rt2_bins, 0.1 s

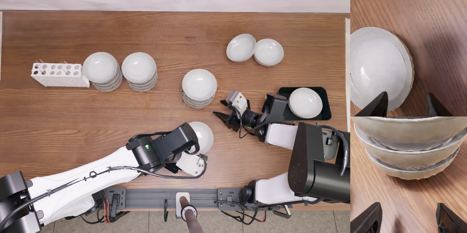R 308 -170 43, 48 75 -46, 83 -55 -2, 50. L 144 -40 89, 13 -43 -90, -88 38 -30, 37. Camera 59 -4 785, 28 -1 -96, 1 -100 1

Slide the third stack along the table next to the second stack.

0 128 128 128 128 128 128 121 128 128 128 128 128 128 155
